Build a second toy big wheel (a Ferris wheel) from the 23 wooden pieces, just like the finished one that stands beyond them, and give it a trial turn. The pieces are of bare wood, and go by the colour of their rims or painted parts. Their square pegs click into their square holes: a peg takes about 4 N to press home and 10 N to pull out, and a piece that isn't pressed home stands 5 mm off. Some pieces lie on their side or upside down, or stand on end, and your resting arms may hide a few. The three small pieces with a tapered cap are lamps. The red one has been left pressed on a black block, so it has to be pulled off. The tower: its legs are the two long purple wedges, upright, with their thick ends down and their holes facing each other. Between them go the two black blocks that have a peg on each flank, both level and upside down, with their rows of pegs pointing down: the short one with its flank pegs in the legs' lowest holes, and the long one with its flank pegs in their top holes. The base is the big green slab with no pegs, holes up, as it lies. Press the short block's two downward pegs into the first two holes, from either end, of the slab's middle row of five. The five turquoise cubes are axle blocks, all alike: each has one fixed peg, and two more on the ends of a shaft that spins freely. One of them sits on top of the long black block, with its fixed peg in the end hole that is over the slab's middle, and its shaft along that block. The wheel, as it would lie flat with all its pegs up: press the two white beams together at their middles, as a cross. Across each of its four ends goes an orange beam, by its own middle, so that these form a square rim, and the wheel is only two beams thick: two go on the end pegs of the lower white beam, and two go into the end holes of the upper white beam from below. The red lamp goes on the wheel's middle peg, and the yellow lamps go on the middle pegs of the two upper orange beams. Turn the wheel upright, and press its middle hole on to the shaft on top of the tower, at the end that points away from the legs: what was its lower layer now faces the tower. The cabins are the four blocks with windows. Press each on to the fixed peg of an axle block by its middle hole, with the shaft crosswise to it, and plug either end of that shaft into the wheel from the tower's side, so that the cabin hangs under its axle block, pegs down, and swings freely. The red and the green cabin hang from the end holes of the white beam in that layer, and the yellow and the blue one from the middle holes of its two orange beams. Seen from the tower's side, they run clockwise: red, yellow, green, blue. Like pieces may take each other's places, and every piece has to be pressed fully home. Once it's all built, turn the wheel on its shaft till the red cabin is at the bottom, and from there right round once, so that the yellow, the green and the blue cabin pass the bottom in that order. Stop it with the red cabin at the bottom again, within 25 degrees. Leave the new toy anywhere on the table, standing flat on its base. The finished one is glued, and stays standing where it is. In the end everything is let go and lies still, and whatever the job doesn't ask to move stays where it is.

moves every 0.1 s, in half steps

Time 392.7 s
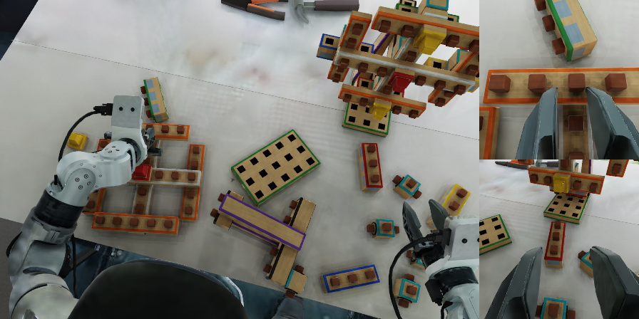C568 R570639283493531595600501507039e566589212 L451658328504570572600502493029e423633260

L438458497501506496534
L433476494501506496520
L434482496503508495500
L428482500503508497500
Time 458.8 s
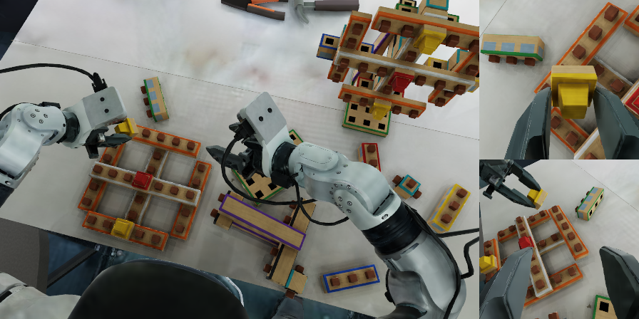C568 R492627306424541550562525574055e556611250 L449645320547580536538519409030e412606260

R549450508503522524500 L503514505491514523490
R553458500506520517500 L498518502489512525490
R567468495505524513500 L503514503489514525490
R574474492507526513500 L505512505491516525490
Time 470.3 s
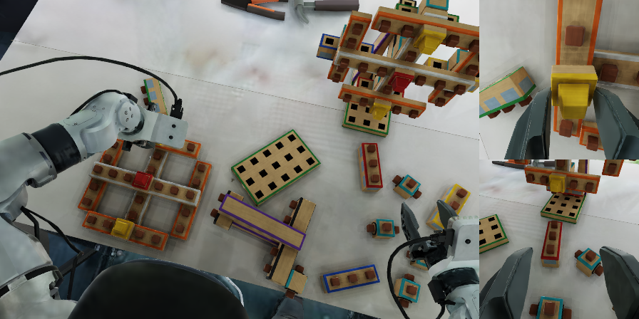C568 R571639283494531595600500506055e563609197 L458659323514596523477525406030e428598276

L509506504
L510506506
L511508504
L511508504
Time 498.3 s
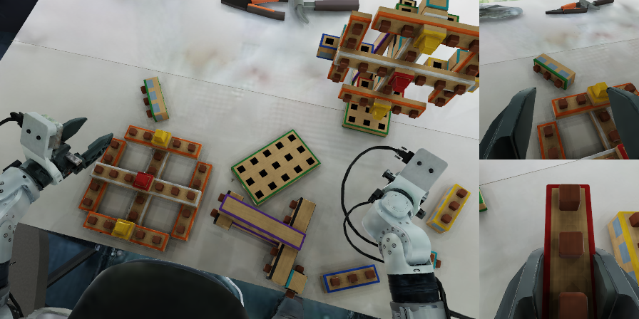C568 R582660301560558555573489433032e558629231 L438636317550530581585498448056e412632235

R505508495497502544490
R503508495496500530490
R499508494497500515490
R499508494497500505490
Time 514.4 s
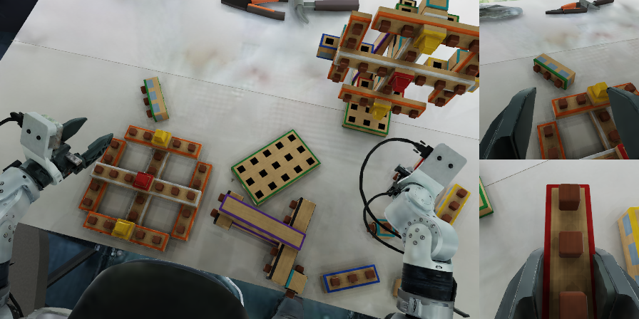C568 R583660303550567555574500433031e557630233 L438636317550530581585498448056e412632235

R497508497
R497506497
R498492498
R500476498
R500474500500500500490
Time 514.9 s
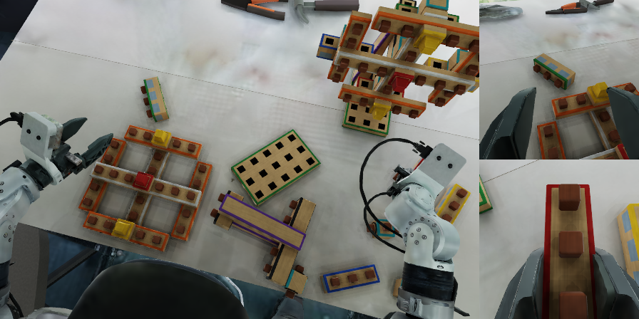C568 R583660302549569553574499433031e557630234 L438636317550530581585498448056e412632235

R503470503
R500468510514502497490
R493472514520500498490
R484474518533500501490
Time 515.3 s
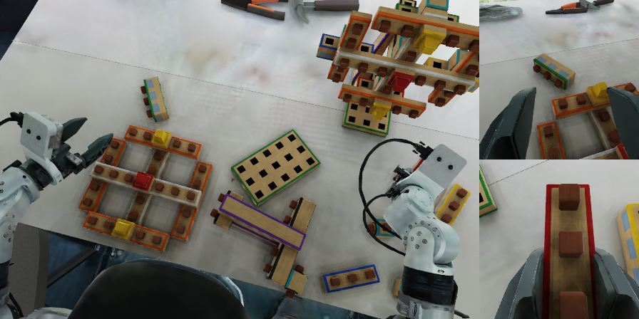C568 R581659302549567556574502433031e557630232 L438636317550530581585498448056e412632235

R480474521539500500490
R488470519533502499490
R490466519530502497490
R489470517528502498490
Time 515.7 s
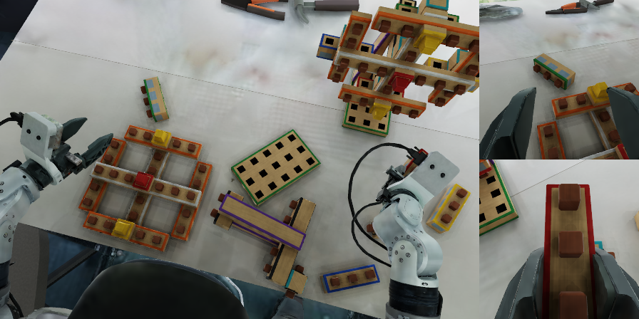C568 R578658303548559565574512434031e555634229 L438636317550530581585498448056e412632235

R489474515528500498490
R493474514526500498490
R493480514524500499490
R491484514522500499490
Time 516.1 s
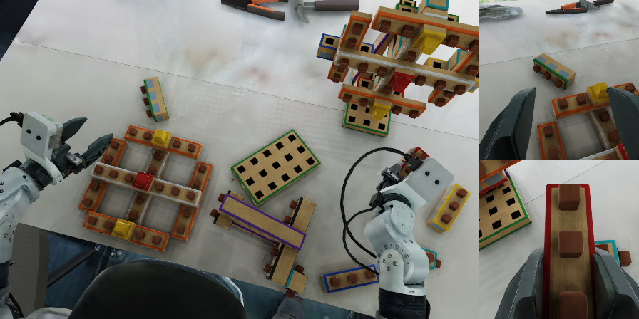C568 R575658305548550572574522436031e552638226 L438636317550530581585498448056e412632235

R490486512522500497490
R496484509516500497490
R500482508509500496490
R502480508507500496490
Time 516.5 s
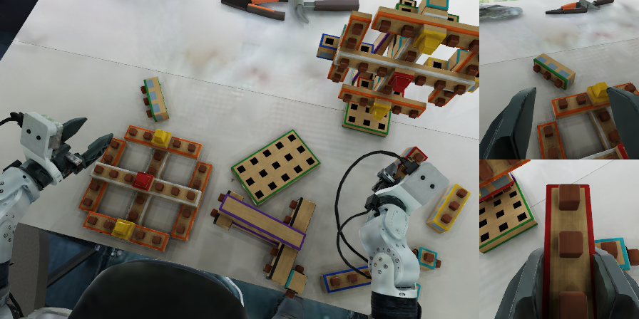C568 R574658305548546575574525437031e551639225 L438636317550530581585498448056e412632235

R502482508505500497490
R502482508505500497490
R501482506505500497490
R501486504
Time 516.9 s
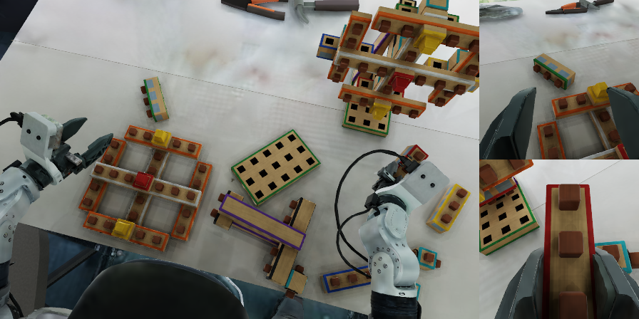C568 R574657306548545575574525438031e551639225 L438636317550530581585498448056e412632235

R501490504
R502494502
hold
hold
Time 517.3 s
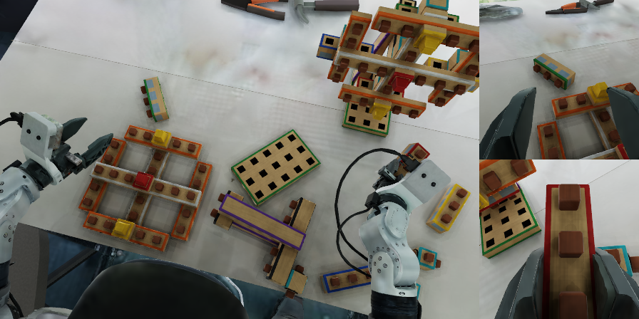C568 R575656306548544576574526438031e551639225 L438636317550530581585498448056e412632235

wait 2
R514502489
R524502480
R528504477
R520504481501502504490
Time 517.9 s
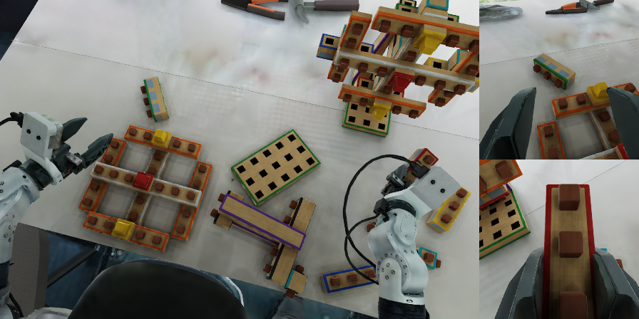C568 R578656303549544575574524438031e552638222 L438636317550530581585498448056e412632235

R512502489
R510504492
R510506492
R513510487
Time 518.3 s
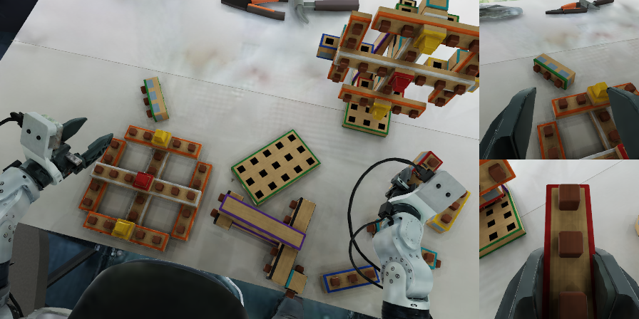C568 R580656302549543576574525438031e553638221 L438636317550530581585498448056e412632235

R515512486
R517510486
R516508488
R510508492
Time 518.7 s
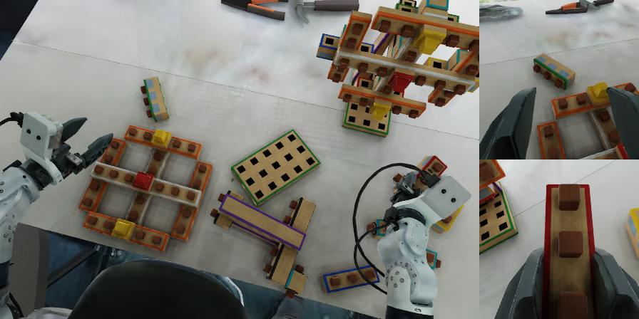C568 R582657300549543576574525438031e553638220 L438636317550530581585498448056e412632235

R505506495
R505506495
R505506495
R505506495
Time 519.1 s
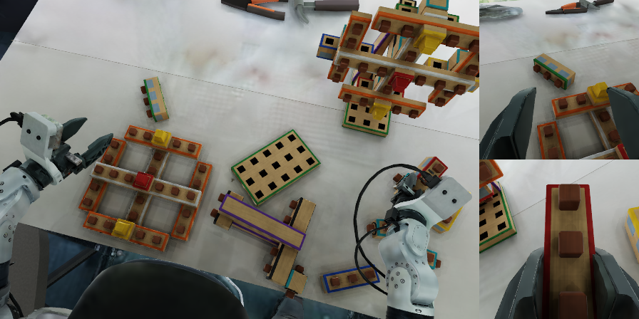C568 R582658300549544575574526437031e553638219 L438636317550530581585498448056e412632235

R503504497
hold
hold
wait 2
R500506498
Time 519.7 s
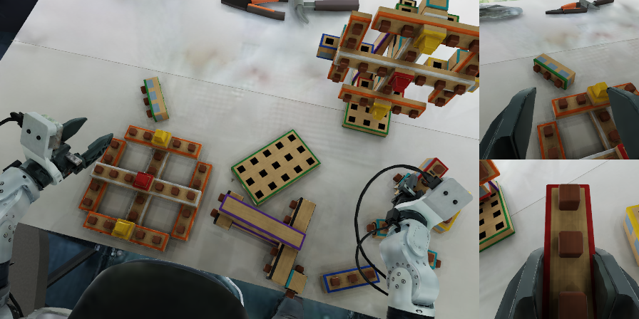C568 R583658300549544575573526437031e553638219 L438636317550530581585498448056e412632235

R500512498
R498514500
R497516503
R497512505
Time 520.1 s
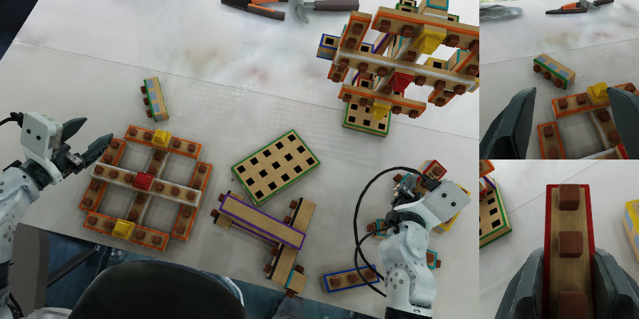C568 R583660300549544575573526437031e553638219 L438636317550530581585498448056e412632235

R497508507
R496504511
R495504513
R494506510
